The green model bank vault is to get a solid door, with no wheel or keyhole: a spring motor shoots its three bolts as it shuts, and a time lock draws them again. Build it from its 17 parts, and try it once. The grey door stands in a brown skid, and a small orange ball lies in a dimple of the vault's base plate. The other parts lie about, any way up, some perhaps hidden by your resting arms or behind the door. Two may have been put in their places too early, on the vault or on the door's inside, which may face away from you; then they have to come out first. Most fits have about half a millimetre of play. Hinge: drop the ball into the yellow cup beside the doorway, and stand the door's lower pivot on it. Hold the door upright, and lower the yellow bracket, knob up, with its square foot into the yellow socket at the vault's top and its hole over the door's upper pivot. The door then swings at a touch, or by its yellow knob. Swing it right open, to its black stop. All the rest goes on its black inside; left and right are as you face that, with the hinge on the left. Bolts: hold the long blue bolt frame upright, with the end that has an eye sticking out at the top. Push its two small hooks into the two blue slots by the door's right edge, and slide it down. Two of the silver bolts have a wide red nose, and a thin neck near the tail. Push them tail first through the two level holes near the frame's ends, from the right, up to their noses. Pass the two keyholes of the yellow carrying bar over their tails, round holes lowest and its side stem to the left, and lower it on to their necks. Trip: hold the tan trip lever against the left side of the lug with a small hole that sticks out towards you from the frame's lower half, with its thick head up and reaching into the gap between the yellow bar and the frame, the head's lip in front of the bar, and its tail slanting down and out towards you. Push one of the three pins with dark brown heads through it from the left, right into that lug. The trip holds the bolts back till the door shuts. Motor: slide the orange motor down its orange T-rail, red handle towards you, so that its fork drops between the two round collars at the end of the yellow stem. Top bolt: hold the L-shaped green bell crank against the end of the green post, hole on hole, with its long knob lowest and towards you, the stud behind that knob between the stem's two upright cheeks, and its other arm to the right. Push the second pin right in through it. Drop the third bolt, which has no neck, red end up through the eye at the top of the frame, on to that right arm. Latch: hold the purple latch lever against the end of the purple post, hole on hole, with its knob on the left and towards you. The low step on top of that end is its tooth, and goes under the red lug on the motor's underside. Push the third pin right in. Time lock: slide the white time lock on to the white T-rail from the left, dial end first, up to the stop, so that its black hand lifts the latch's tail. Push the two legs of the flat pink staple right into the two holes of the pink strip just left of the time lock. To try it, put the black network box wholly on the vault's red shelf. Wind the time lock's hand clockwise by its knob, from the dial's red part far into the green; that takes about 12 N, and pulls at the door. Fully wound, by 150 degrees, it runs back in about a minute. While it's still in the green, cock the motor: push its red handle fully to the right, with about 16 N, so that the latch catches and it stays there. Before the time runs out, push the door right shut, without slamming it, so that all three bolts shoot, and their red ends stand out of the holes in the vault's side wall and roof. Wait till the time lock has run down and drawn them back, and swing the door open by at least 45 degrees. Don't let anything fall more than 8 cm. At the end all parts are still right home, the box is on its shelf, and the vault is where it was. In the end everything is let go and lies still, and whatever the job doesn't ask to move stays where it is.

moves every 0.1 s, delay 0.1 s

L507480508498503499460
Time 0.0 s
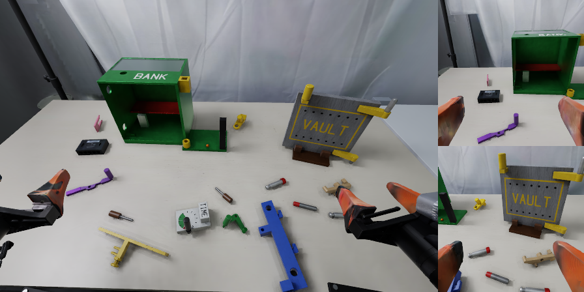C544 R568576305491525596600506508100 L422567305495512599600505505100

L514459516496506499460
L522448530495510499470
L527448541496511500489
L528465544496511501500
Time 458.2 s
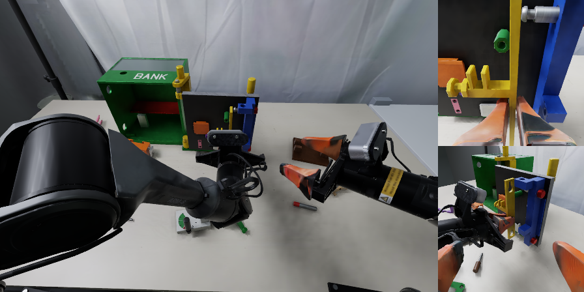C544 R540574324430524567570503572099 L509593354504523597600499496006

L501502500
L501502500
hold
L500502499
L500502499
L500502500
L500502500
L500502499
L500502499
L500503499498500501495
L500505499497500502495
L500505499498500502495
L499504499
L498503499
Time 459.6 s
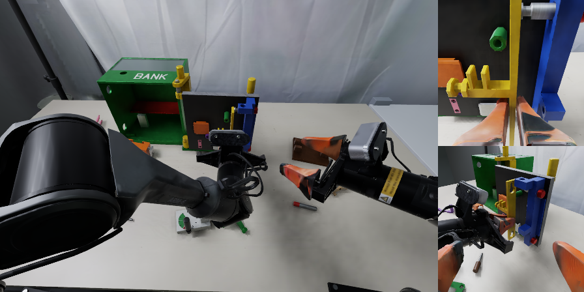C544 R540574324430524567570503572099 L510594354504524597600501495006

L498502499
L498502499
L498502499
L498502499
L498503499
L499502499
L499502499
hold
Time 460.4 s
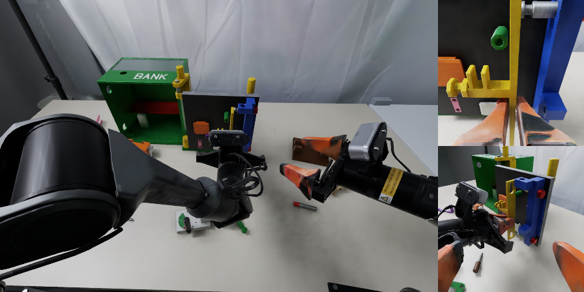C544 R540574324430524567570503572099 L509594354504524597600501496006

hold
L499501502
L499500505
L500500509
L500500511
L501500511
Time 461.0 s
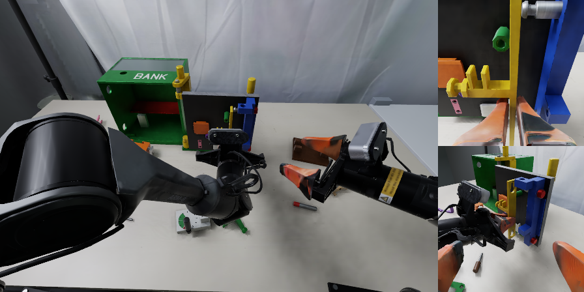C544 R540574324430524567570503572099 L509594356503525597600501496006

L501500510
L501500510
L501499511
L501499509
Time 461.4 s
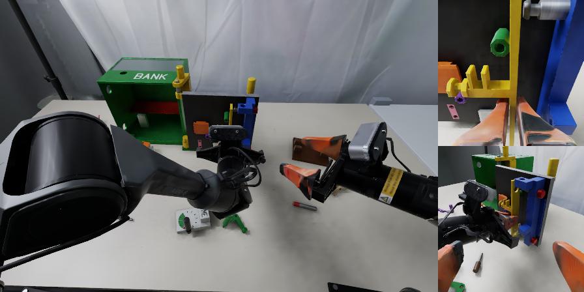C544 R540574324430524567570503572099 L509594359503525597600501496006

L501499509
L501499509
L501499508
L501499506
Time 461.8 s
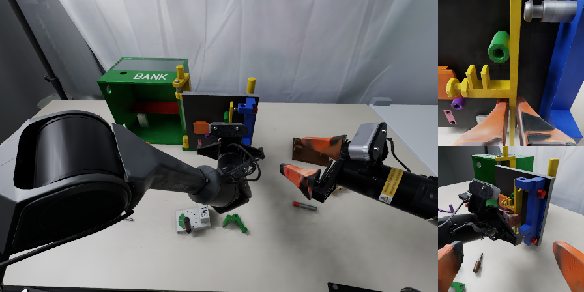C544 R540574324430524567570503572099 L509594361503525597600501496006

L500499504
L500499502
hold
hold
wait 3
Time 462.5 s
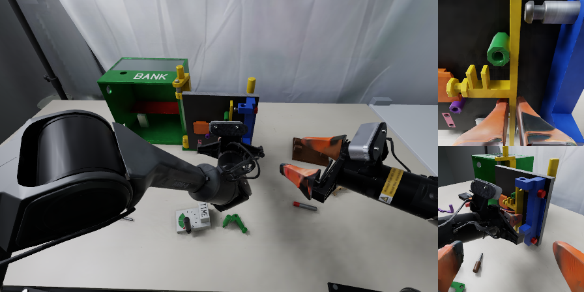C544 R540574324430524567570503572099 L509594362503525597600501496006

hold
hold
hold
L501499502502500500495
L501499503504500499495
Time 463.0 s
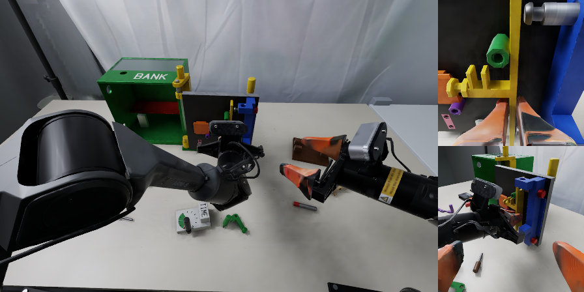C544 R540574324430524567570503572099 L509594362504525597600501496006

L501498502503500499495
L500497501503499499495
L500496501
L500496501
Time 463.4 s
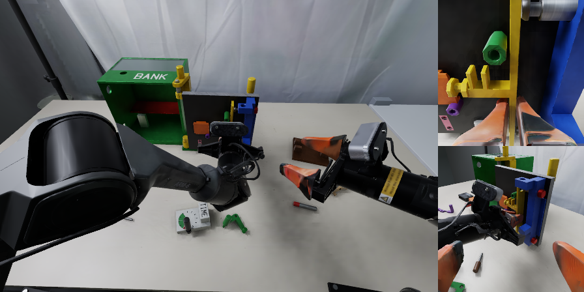C544 R540574324430524567570503572099 L510595363504524597600502495006

L500496501
L499496501
L500496501
L499497501
L500496501
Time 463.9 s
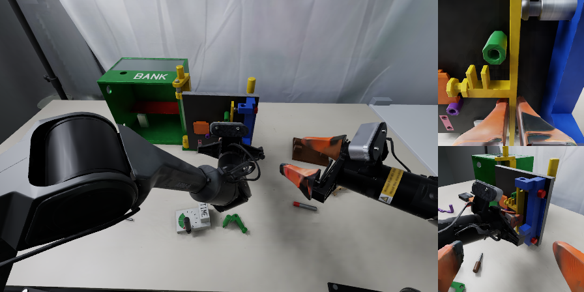C544 R540574324430524567570503572099 L510595362504523597600502495006

L500496501
L500496501
L500496501
L499496501
L500496501501499498495
L501495500
L501495500
L501495500
L501495500
L501495499
L501495500
L501496500
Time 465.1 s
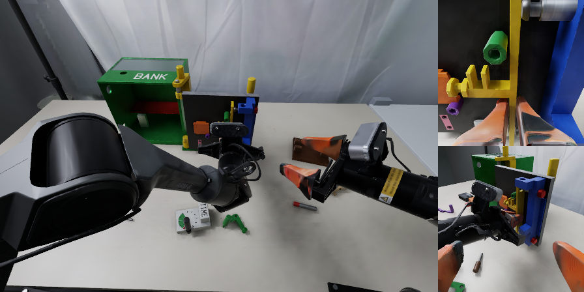C544 R540574324430524567570503572099 L510594362503523597600501496006

L500496500
L500496500
L500496500
L500496500
L500496500
L500496500
L500497500
L500497500
L500497500
L500498500
L500498500
L500498500
L500498500
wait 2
L502498500
L503498501
L503498501
L502499501
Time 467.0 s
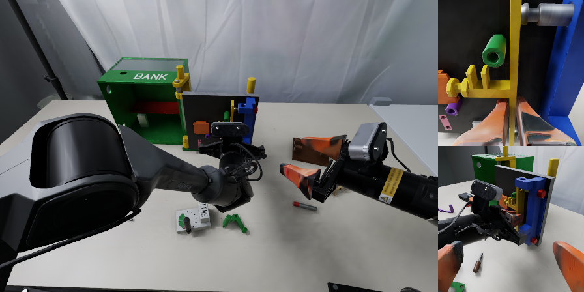C544 R540574324430524567570503572099 L510594362503523597600500497006

hold
hold
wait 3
L503500501
L504500501
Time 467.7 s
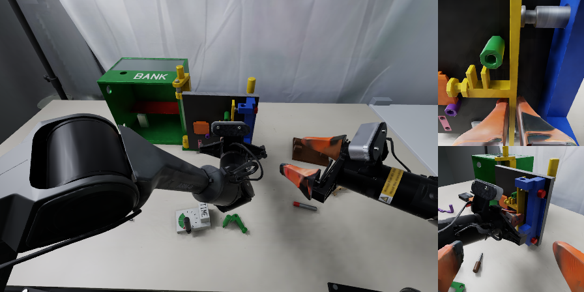C544 R540574324430524567570503572099 L511594362503522597600501497006

L505501501
L506501501
L506501501
L505501501
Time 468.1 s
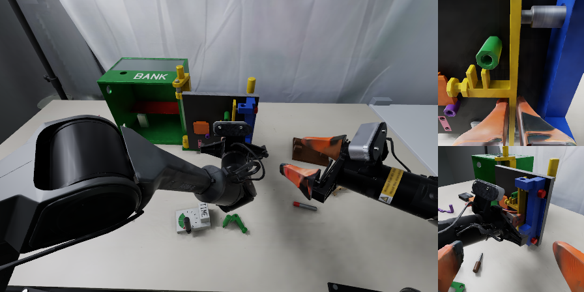C544 R540574324430524567570503572099 L511594362502522597600502497006

L504501501
L503501501
L503501501
L503501501
L503501500
L503501500
L503501500
L503501501
L503501501
L503501500
L502501500
L505501500
L507502500
L507502500
L504502500
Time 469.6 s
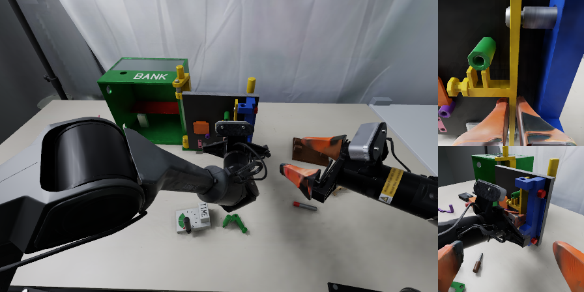C544 R540574324430524567570503572099 L513593363503522598600501497006

L501502499
L501503499
L501503499
L501502499
L501502499
L501503499
L501503499
L501503499
L500502499
L501502499
L500503499
L502503499501500501495
L503503498
L503503498
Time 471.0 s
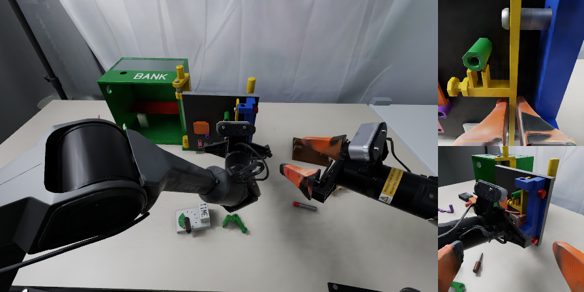C544 R540574324430524567570503572099 L514593362503521598600501497006

L502503499
L501503499
L500503499
L500503499
L500503499
L500503499
L500503499
L500503499
L500503499
L500503499
L500502499
L500502500
L500503500501500500495
L501503500
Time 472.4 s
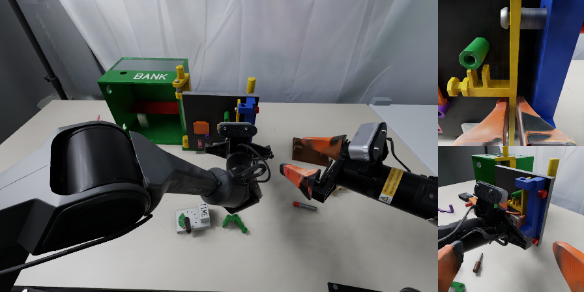C544 R540574324430524567570503572099 L514593362503520598600501497006

L501506500
L501510500498501500495
L502510500
L502509500
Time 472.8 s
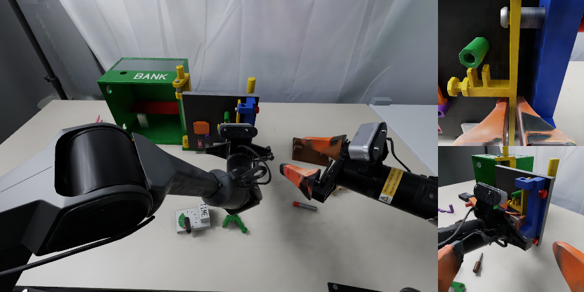C544 R540573324430524567570503572099 L514593362502519598600501497006

L503509500
L503509500
L501509501
L500509502
L499509502
L499509501
L499509501
L498509501
L498509502
L497509502
L497509502
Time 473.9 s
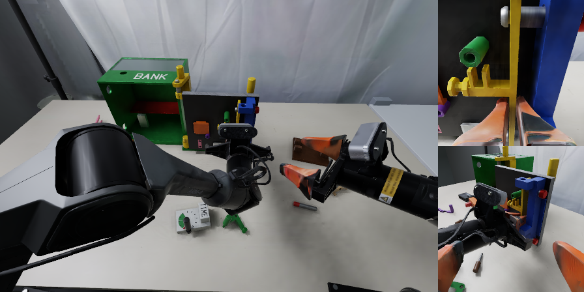C544 R540574324430524567570503572099 L514593362503519598600501497006

L496509502
L496509502
L495509502
L495509502
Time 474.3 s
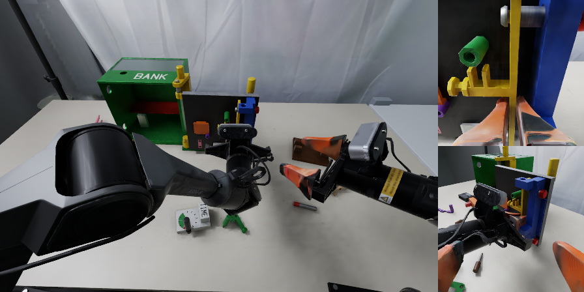C544 R540574324430524567570503572099 L514593362503518598600501497006

L494509502
L494509502
L493509502
L493508502497499500495
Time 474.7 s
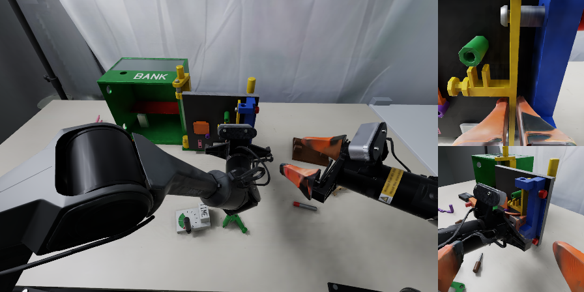C544 R540574324430524567570503572099 L514594362504518598600501496006

L494509502497499500495
L495509501497500501495
L497508500497500501495
L497508500497500500495
L497508500497500501495
L497509500497500501495
L497508500497500501495
L497508500497500501495
L497508500497500501495
L497508500497500501495
L497508500497500501495
L497508500
L497507500
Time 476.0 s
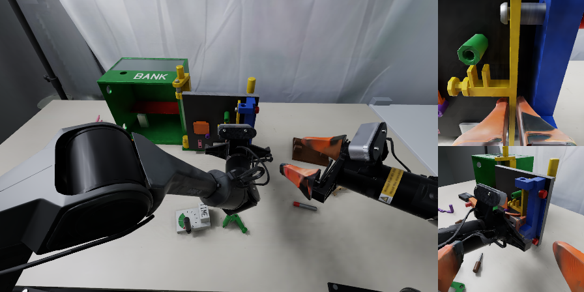C544 R540573324430524567570503572099 L514594362504519598600501495006

L497505499
L497504499
L497504499
L497504499
L498503499
L498502499
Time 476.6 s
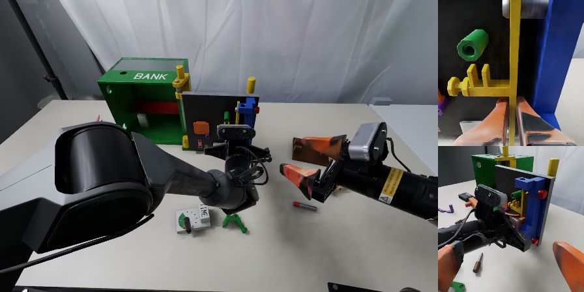C544 R540573324430524567570503572099 L514595362504520598600501495006

L498502499
L498502499
L498502499
L498502499
L498502499
L499501499
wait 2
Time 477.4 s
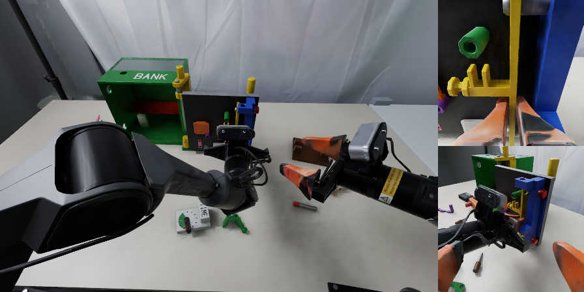C544 R540573324430524567570503572099 L514596362504520598600501495006

L499502500501499499495
L499503500502499499495
L497504501
L496502502503499500495
L497500502503499500495
L496501502
